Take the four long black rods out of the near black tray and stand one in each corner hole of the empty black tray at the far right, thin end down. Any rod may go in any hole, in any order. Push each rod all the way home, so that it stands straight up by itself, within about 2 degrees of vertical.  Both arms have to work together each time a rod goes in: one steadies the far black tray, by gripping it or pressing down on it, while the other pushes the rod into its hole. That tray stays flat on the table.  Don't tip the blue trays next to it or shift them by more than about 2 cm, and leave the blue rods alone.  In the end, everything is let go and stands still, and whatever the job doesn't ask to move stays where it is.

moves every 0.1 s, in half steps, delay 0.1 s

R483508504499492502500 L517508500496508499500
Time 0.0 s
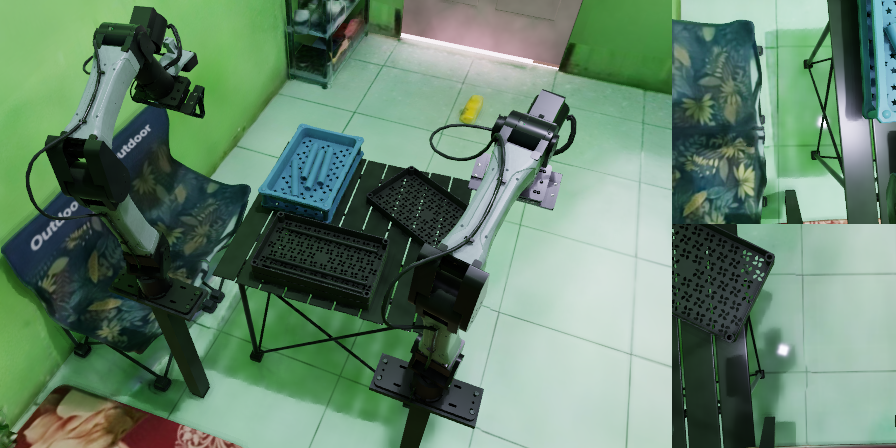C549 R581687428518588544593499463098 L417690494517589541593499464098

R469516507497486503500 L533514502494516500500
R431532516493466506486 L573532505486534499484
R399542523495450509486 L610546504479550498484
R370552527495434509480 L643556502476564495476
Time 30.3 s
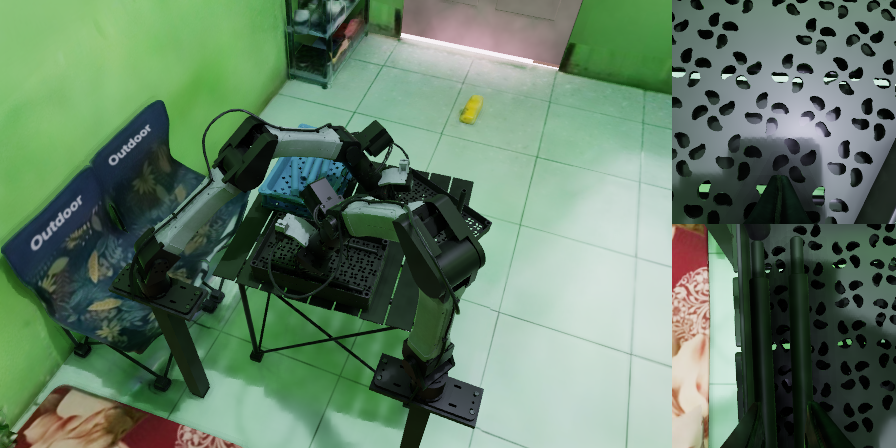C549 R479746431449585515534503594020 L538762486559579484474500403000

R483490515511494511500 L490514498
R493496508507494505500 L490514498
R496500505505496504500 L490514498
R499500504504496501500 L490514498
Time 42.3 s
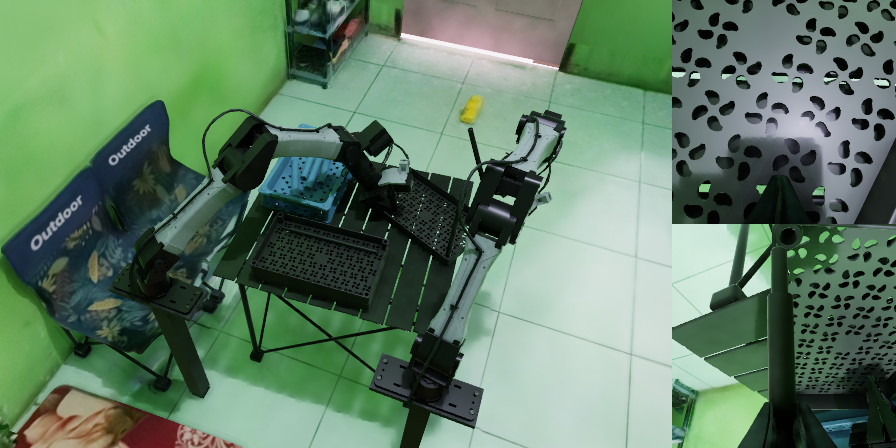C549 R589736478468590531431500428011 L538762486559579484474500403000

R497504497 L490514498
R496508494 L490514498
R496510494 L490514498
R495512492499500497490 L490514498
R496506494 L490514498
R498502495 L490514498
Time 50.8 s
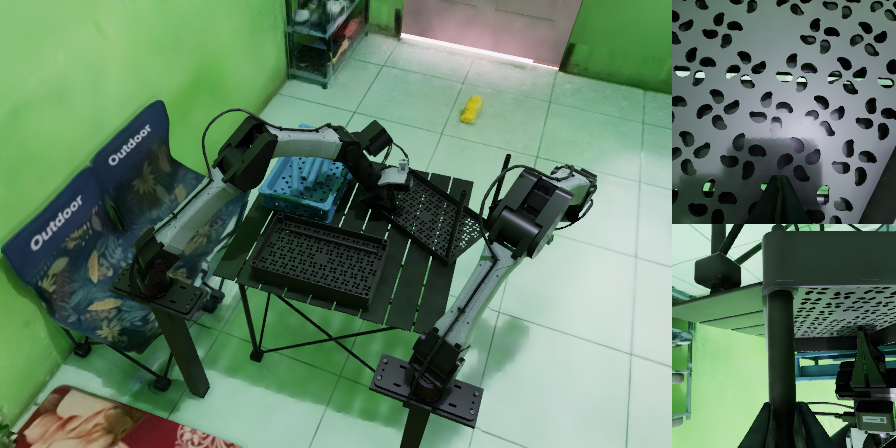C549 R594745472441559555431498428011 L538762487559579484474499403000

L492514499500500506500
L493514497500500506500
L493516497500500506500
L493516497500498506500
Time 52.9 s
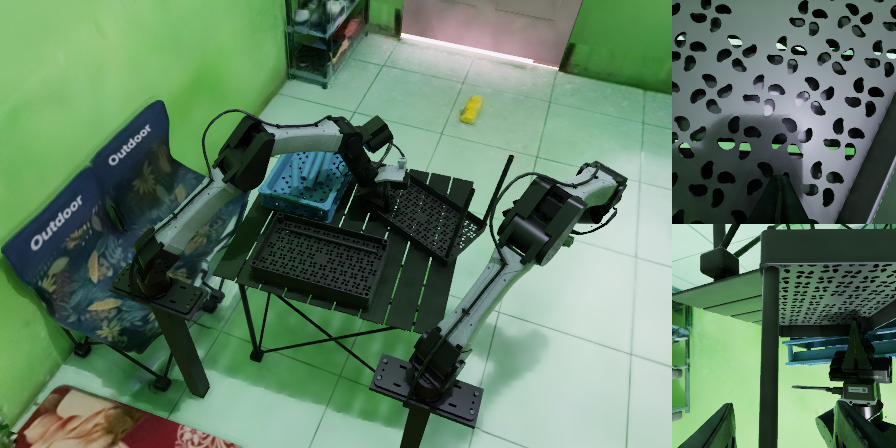C549 R600737464438558554432495427044 L534758486551584482476494403000

R510464502508502495500 L527406508507502481500
R509466504508502495500 L501396487505500498514
R506470502506502496500 L471402465502498516508
R503474503506502496500 L430426426508496542513
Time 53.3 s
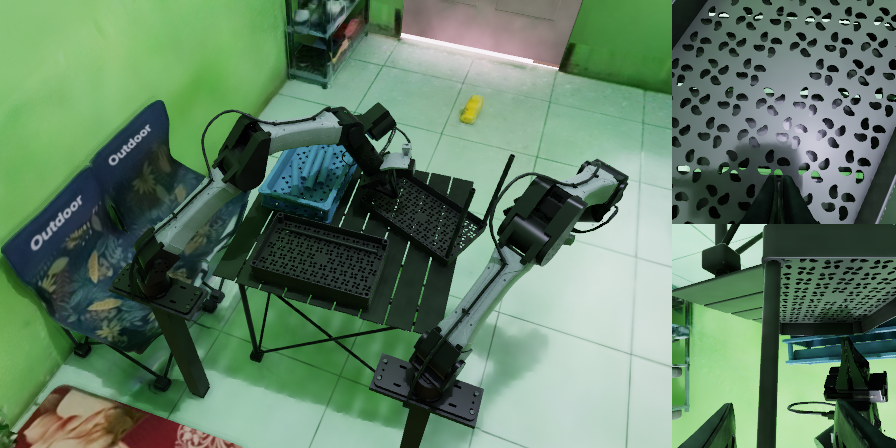C549 R601736464439558554432496427044 L537747487554583485476498403010

R502476501505502498500 L400446399513496561506
R502478501 L371464379522500577517
R502482501 L350478378529502586513
R502490501 L336496398532504590509
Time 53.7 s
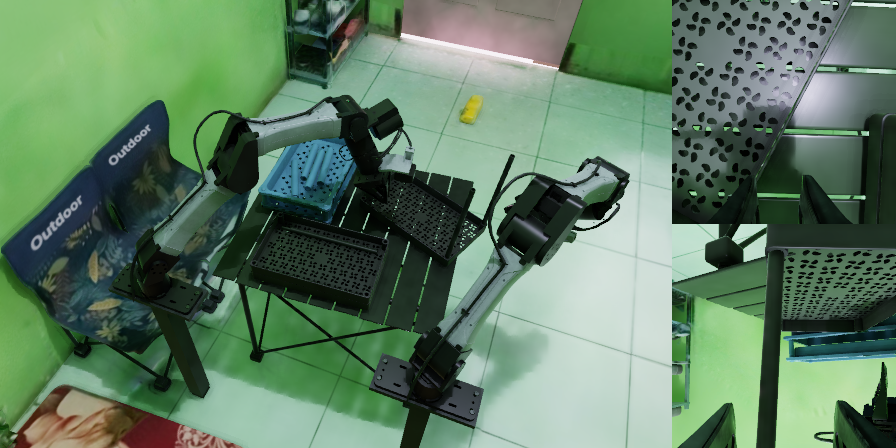C549 R601733465440558555431498427044 L526737468531595492473500404027

L330506423532502590500
L348522456527500579500
L368536477522498571500
L405540495514496553500
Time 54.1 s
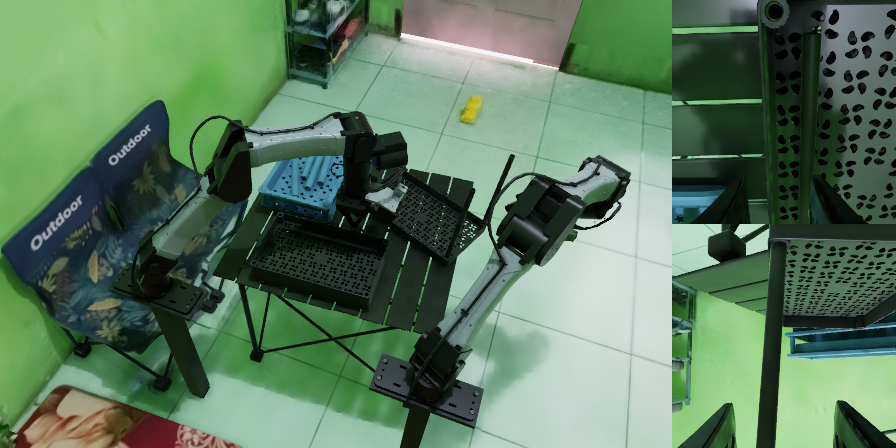C549 R601733465440557556431499427044 L508740455495600502468501405029

L438538506509496538500
L460530510507496526500
L466530506505496521500
L470528506503498520500
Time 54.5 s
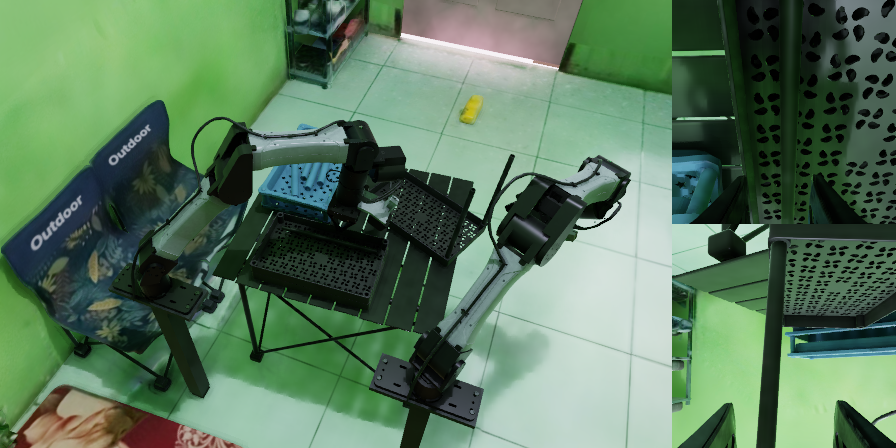C549 R601732465440557556431499427044 L504741455486599506469501405029

L471524504502498518500
L471524504502498518500
L471524504502498518500
L473522503501498515500
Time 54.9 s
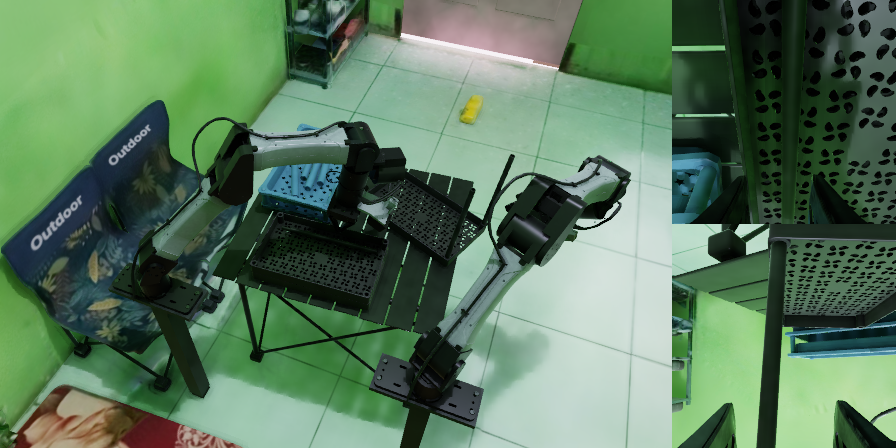C549 R601732465440557556431499427044 L503742456484598506470501405029

L480516501499500513500
L489508502500500506500
L496500500
hold
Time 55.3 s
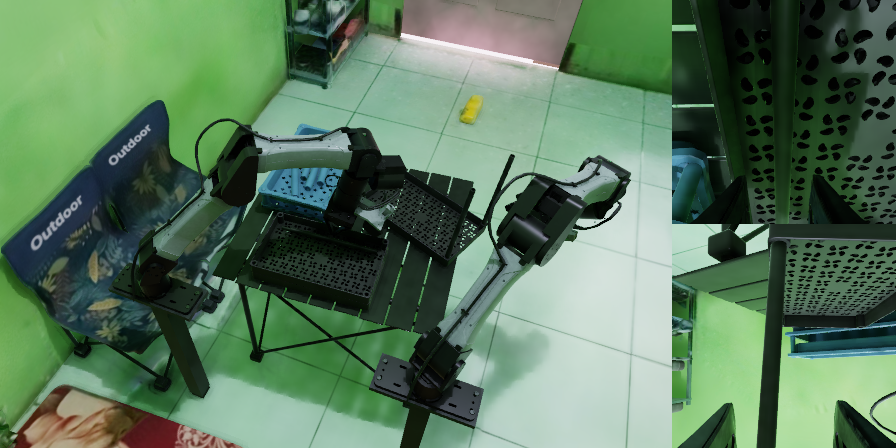C549 R601732465440557556431499428044 L500745456478597506470499405029

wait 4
L500496500
L502496501
L502496501
L503494499
L503494499
L498500499
L492506499
L490508498501502496500
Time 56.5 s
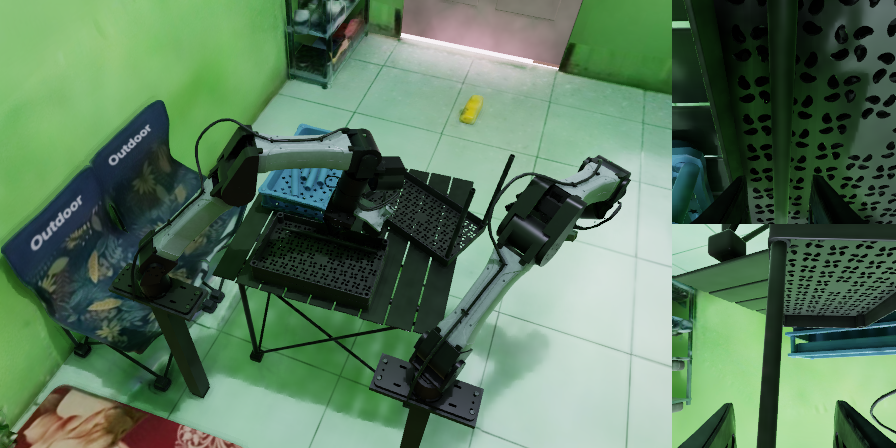C549 R601732465440557556431499428044 L499747455475597506470498405029

L496502500504504491500
L507488503505504487500
L515482506505502487500
L519482507505502487500
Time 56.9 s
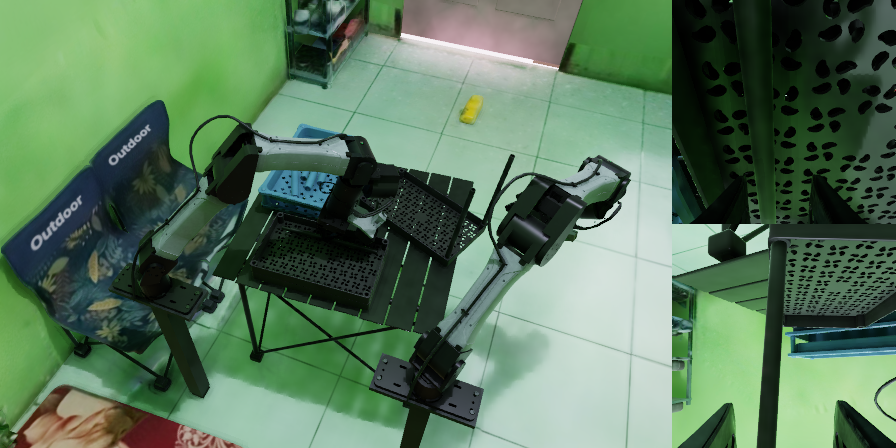C549 R601732465440557556431499428044 L496749455475597506470498405029

L515486506504502491500
L515486506504502491500
L513484505504502491500
L511486504503502493500
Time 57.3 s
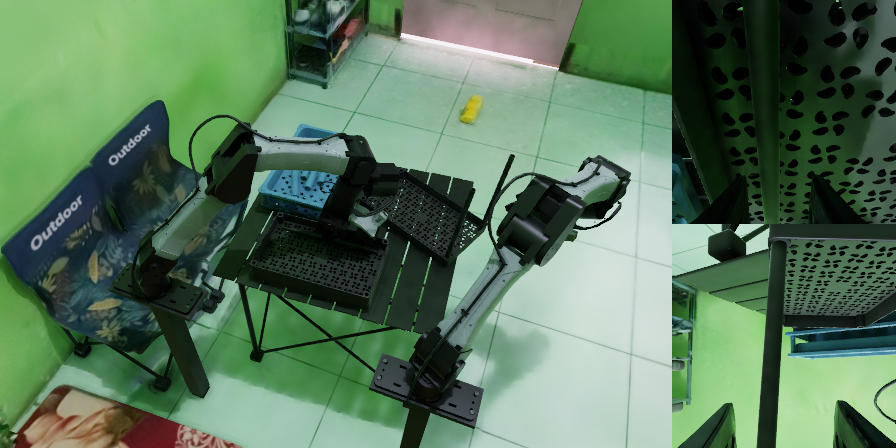C549 R601732465440557556431499428044 L497749455476597506470499405029

L509486504503502493500
L506492502
L504498501
hold
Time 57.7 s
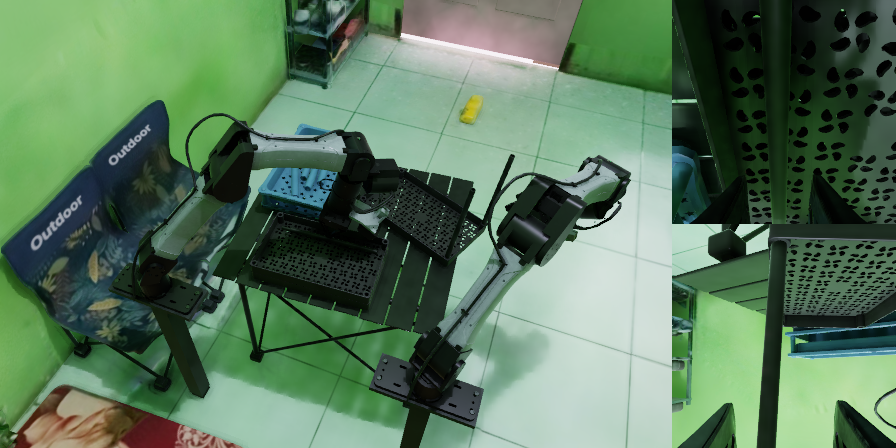C549 R601732465440557556431499428044 L498746456480598508469501405029

hold
L498504499
L496502499
L496502499
L496504499
L496504499
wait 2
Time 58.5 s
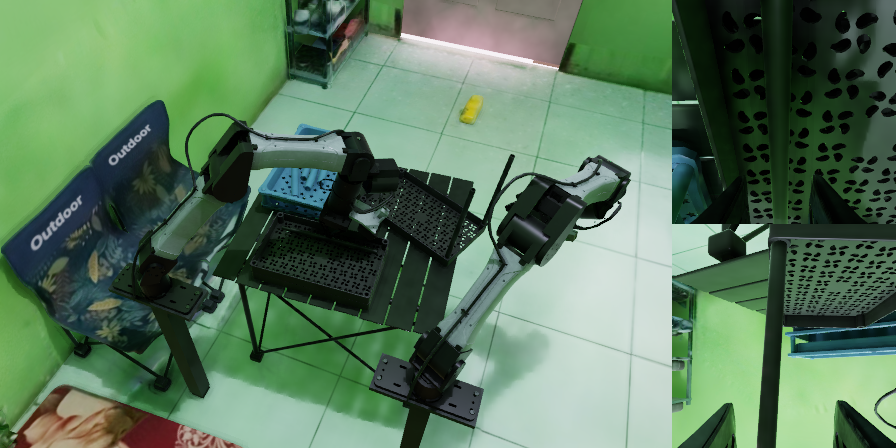C549 R601732465440557556431499428044 L498747455479598508469501405029

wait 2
L510512495
L520526493
L523538492497500501500
L523550492
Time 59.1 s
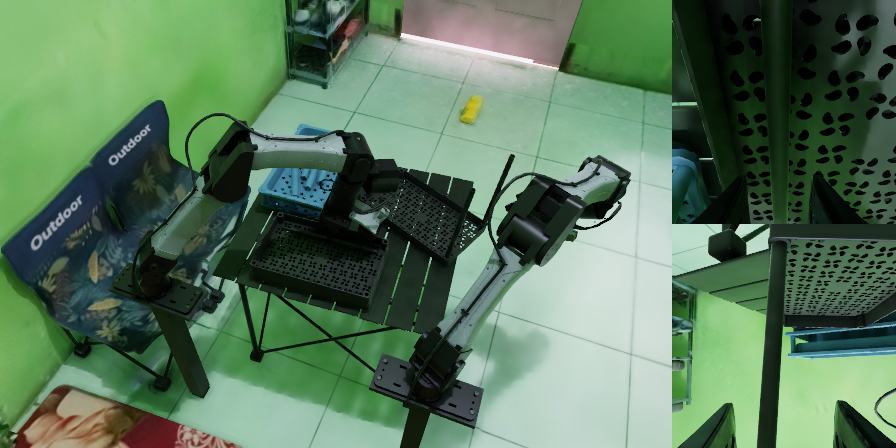C549 R601732465440557556431499428044 L499747455480598508469502405029

L517556494
L513558494
L507544492
L503536493
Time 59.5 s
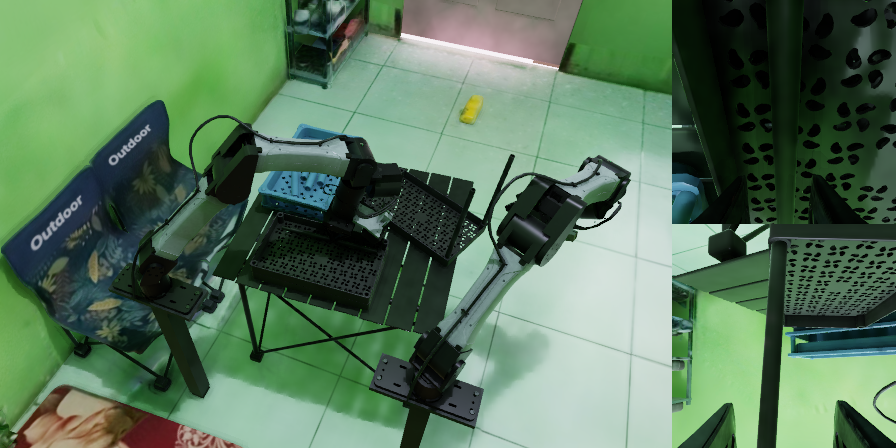C549 R601732465440557556431499428044 L501751456482598509468502405029

L501532492498500506500
L501532492497500507500
L499532491497500507500
L499530491497500507500
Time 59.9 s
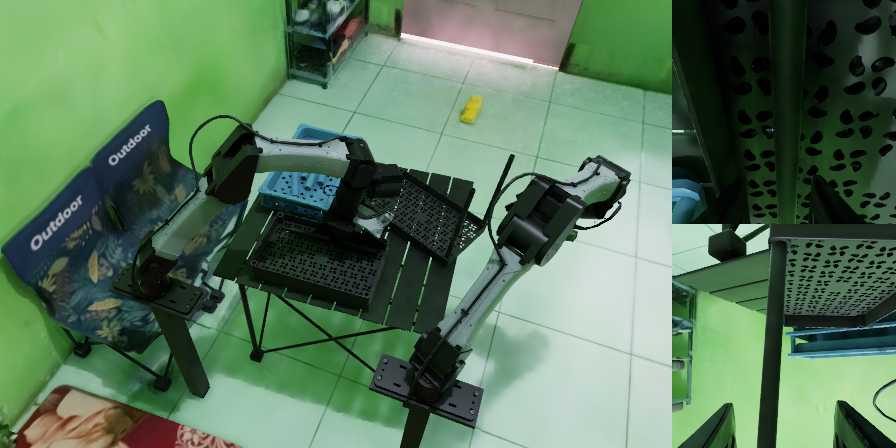C549 R601732465440557556431499428044 L501751456482598509468503405029

L499530491497500507500
L499526491498500506500
L502516494
L503504499
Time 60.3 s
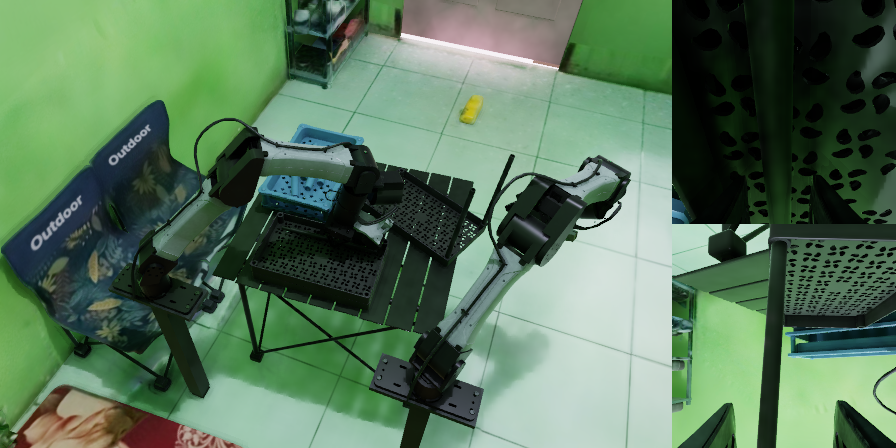C549 R601732465440557556431499428044 L501755454479597508467501405029

hold
hold
L499500502500498500471
L499498502500498500471
